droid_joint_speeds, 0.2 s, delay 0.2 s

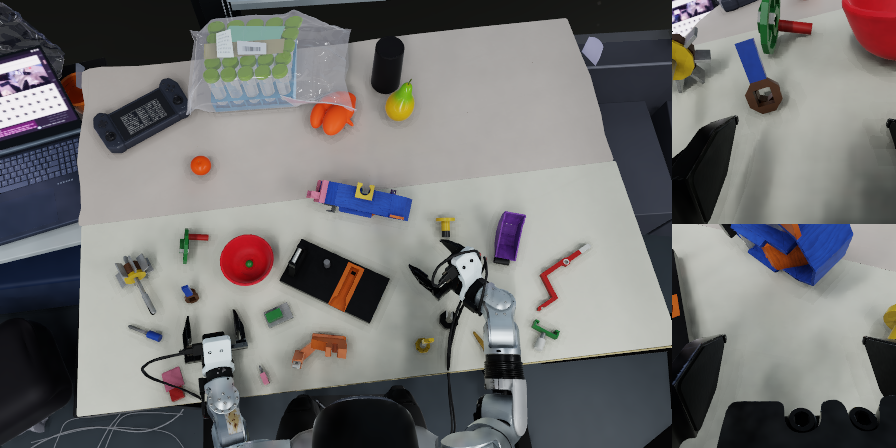R joints -22 -33 -3 11 21 22 51, 366 -151 51, 69 63 -37, 65 -76 -8, 82. L joints 19 12 16 -19 -1 6 -2, 251 281 23, 94 25 -22, 19 -95 -25, 82. Camera 64 33 1021, 36 0 -93, -1 -100 -1

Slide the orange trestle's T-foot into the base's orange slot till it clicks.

[0.20, -0.16, -0.55, -0.90, 0.39, 0.98, -0.37, 0.12, 0.16, 0.23, 0.18, -1.17, -0.21, 1.05, -0.17, 0.00]
